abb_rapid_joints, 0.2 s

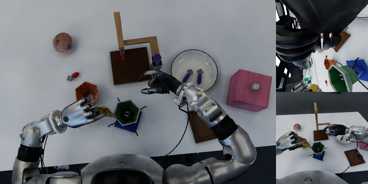R joints -43 -76 42 -19 77 32 13, 282 -53 225, -28 95 -11, -89 -22 41, 37, tips -14 -72 137, -13 -122 135, 0 -77 86, 15 -79 83, 27 -83 74. L joints 3 48 -1 -17 54 -54 29, 210 65 208, 29 -77 -57, 2 -59 81, 25, tips 0 77 133, -2 116 131, 6 81 80, 21 84 75, 35 84 71. Camera 69 -38 956, 26 0 -97, -1 -100 0
T_ROB_R: MoveAbsJ [-42.6,-75.8,41.7,-19.3,77.3,31.8,13.5], vmax, fine, tool0;
T_ROB_R: g_MoveTo 37.2;
T_ROB_R: Set_thumb [-13.6,-72.4,137.4];
T_ROB_R: Set_index [-13.2,-122.2,135.2];
T_ROB_R: Set_middle [0.3,-76.6,86.0];
T_ROB_R: Set_ring [15.1,-79.3,82.6];
T_ROB_R: Set_little [27.1,-83.1,73.8];
T_ROB_L: MoveAbsJ [2.9,47.8,-1.0,-17.5,54.2,-54.5,29.0], vmax, fine, tool0;
T_ROB_L: g_MoveTo 24.9;
T_ROB_L: Set_thumb [-0.2,76.9,132.5];
T_ROB_L: Set_index [-2.3,115.6,131.3];
T_ROB_L: Set_middle [6.2,80.6,79.5];
T_ROB_L: Set_ring [20.6,83.5,75.4];
T_ROB_L: Set_little [35.4,83.9,70.8];

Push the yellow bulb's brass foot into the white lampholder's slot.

T_ROB_R: g_MoveTo 41.5;
T_ROB_R: Set_thumb [-13.4,-73.1,137.3];
T_ROB_R: Set_index [-13.0,-121.4,135.2];
T_ROB_L: MoveAbsJ [-17.3,54.2,-8.9,-27.0,52.7,-51.2,8.7], vmax, fine, tool0;
T_ROB_L: g_MoveTo 11.2;
T_ROB_L: Set_thumb [-0.3,76.7,132.6];
T_ROB_L: Set_middle [6.1,80.7,79.2];
T_ROB_L: Set_ring [20.6,83.5,75.5];
